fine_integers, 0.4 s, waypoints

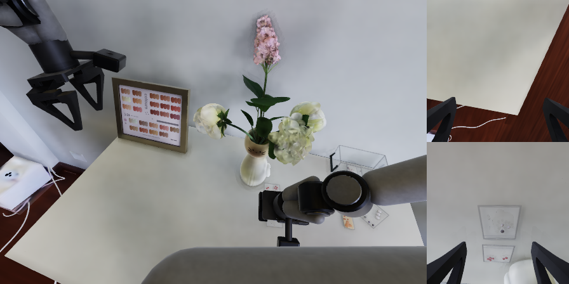R 322 -107 43, 31 -5 -95, 11 99 -1, 65. L 399 312 313, -21 -15 -97, -98 -2 22, 86. Base. Camera 65 61 574, 70 0 -72, 0 -100 0
32195,-10670,4331,1559,28186,-412,6524,39854,31211,31284,20734,-20018,-724,8575,0,0,0

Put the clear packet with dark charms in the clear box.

32240,-10853,1639,1533,28279,-488,6598,39896,31144,31318,20720,-20081,-702,8612,-5,2,3
